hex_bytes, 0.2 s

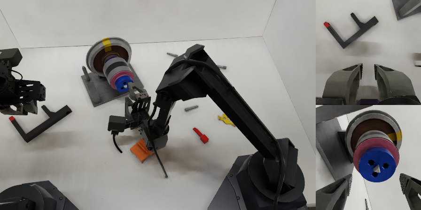R -102 610 465, -44 1 90, 26 -96 13, 67. L -351 511 329, -3 99 16, 99 1 14, 21. Camera 715, -1 83 56, 100 1 0

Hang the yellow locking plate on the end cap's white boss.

7FC8037B7800800800000800800800800800800AE6
